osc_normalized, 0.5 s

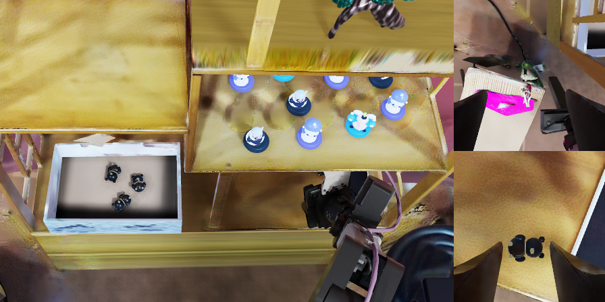R 323 -322 26, 73 27 -62, 34 -94 0, 53. L 280 391 308, 45 -4 -89, -3 -100 3, 87. Camera -110 -6 1166, 43 -10 -90, -3 -100 9

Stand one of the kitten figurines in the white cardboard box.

[-0.073, 0.026, 0.191, -0.072, -0.132, -0.015, -0.22, 0.000, 0.000, 0.000, 0.000, 0.000, 0.000, -1.00]
